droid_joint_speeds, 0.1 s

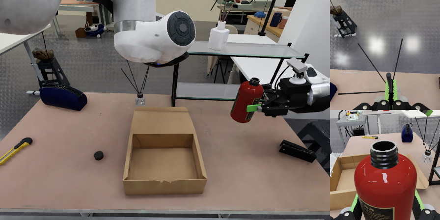R joints 44 -27 -54 -147 60 111 -123, 421 -262 221, 9 97 -24, 100 -9 0, 70. L joints -30 6 -12 -108 69 128 -81, 613 61 269, 81 25 -54, 16 -97 -20, 3. Camera -54 20 554, 78 -3 -62, 0 -100 4

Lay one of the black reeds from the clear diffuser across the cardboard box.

[0.00, 0.00, 0.00, 0.00, 0.00, 0.00, 0.00, 0.66, 0.03, -0.20, -0.10, 0.14, -1.85, -0.62, 1.26, 1.00]
